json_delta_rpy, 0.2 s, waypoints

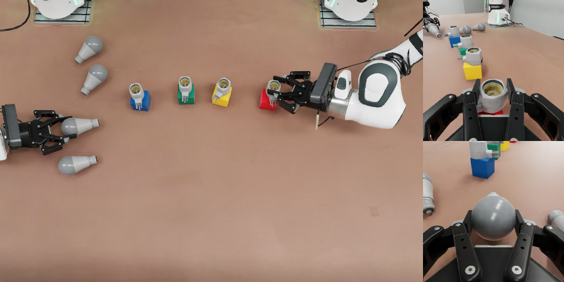R 486 -402 44, -31 89 -33, 95 33 -1, 58. L 369 216 100, -41 -86 -29, -90 43 1, 46. Camera 859 22 1042, -31 0 -95, 0 100 1

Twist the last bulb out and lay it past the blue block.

{"right": {"position": {"x": 2.3, "y": 4.0, "z": -9.0}, "rotation": {"roll": 0.5, "pitch": 0.1, "yaw": -0.2}, "grip": 0.27}, "left": {"position": {"x": -0.4, "y": -2.8, "z": -11.0}, "rotation": {"roll": -0.1, "pitch": -0.1, "yaw": 0.0}, "grip": 0.15}}
